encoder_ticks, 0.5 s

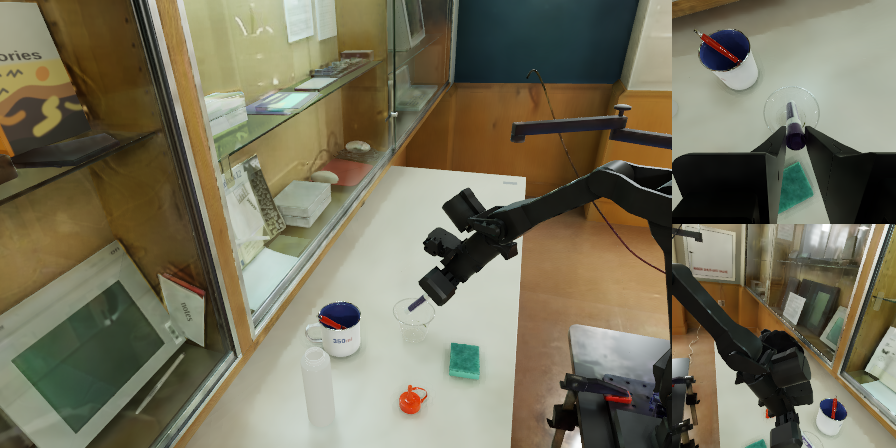R joints -36 108 66 -14 -10 -12, 385 -243 165, 54 -18 -82, -36 -93 -3, 15. Camera 306 507 738, 32 -81 -49, -94 -33 -6
1638,3277,2794,1893,1935,1917,15

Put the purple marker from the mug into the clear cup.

1638,3302,2771,1938,1936,1918,10
